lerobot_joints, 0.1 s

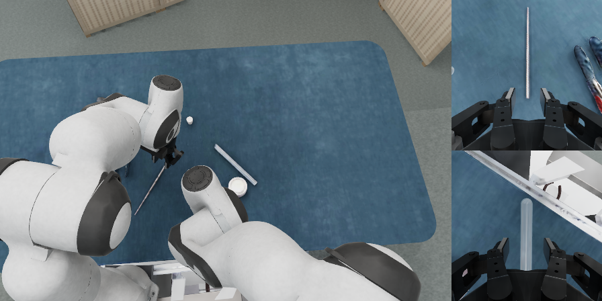R joints 5 -15 52 -166 26 141 131, 170 -21 73, -18 -14 -97, -59 80 0, 46. L joints -21 8 5 -142 5 131 144, 375 156 71, -30 17 -94, 48 88 0, 34. Camera 15 -27 1162, 34 -1 -94, -1 -100 1
{"right_j1.pos": 4.6, "right_j2.pos": -14.9, "right_j3.pos": 52.4, "right_j4.pos": -165.5, "right_j5.pos": 25.5, "right_j6.pos": 140.8, "right_j7.pos": 131.3, "right_grip.pos": 54, "left_j1.pos": -21.1, "left_j2.pos": 8.3, "left_j3.pos": 4.7, "left_j4.pos": -142.4, "left_j5.pos": 5.2, "left_j6.pos": 131.2, "left_j7.pos": 143.6, "left_grip.pos": 40}

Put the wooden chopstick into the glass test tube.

{"right_j1.pos": 4.6, "right_j2.pos": -14.9, "right_j3.pos": 52.4, "right_j4.pos": -165.5, "right_j5.pos": 25.3, "right_j6.pos": 140.8, "right_j7.pos": 131.4, "right_grip.pos": 54, "left_j1.pos": -21.0, "left_j2.pos": 9.3, "left_j3.pos": 4.7, "left_j4.pos": -142.4, "left_j5.pos": 5.2, "left_j6.pos": 132.2, "left_j7.pos": 143.5, "left_grip.pos": 40}
